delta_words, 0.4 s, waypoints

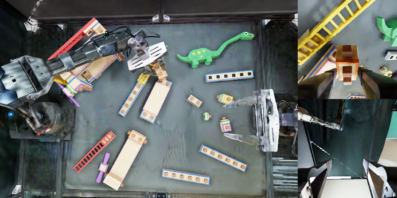R 167 501 -2, -98 -20 -1, 1 0 -100, 60. L -3 767 191, 43 88 -22, 87 -33 36, 31. Camera 862, -6 99 10, 100 6 0

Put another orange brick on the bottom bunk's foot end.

R right 1 away 1 tipaway 0 open 1 L right 6 up 2 near 4 tipnear 13 ccw 15 tipleft 3 close 31
